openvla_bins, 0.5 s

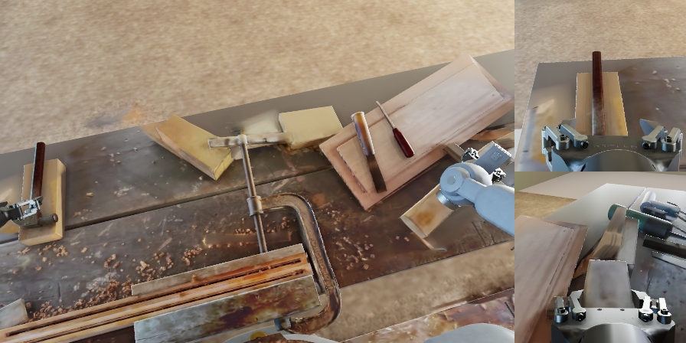R 652 -30 959, 66 -20 73, 62 68 -38, 67. L -620 77 898, -13 -24 96, 98 -15 9, 89. Camera 965, 0 -47 -88

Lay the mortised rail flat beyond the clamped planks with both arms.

75 113 116 125 97 69 63 172 118 117 122 141 164 255
